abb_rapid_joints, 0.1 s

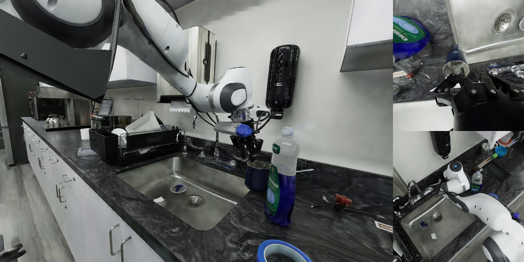R joints -13 53 0 -63 -1 135 3, 828 -193 265, 30 -9 -95, 27 96 0, 41. Camera 204 -410 471, 78 61 -16, 62 -79 3
MoveAbsJ [-13.2,53.4,0.4,-63.5,-1.2,135.3,3.4], vmax, fine, tool0;
g_MoveTo 40.6;

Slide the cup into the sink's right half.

MoveAbsJ [-13.1,58.6,0.4,-58.8,-1.2,137.3,3.5], vmax, fine, tool0;
g_MoveTo 39.7;
